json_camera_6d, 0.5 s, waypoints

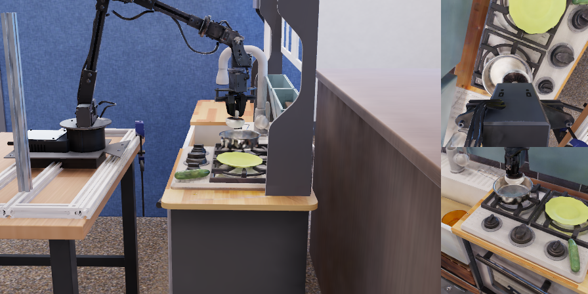R 35 -82 1226, -1 96 27, -94 8 -32, 13. Camera 342, 0 -97 -26
{"arm": {"position": [0.035, -0.082, 1.226], "rotation": [0.327, 0.253, -0.910, -0.945, 0.079, -0.318], "gripper": 0.013}}

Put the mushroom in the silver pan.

{"arm": {"position": [0.055, -0.044, 1.243], "rotation": [0.061, 0.258, -0.964, -0.998, -0.014, -0.067], "gripper": 0.000}}
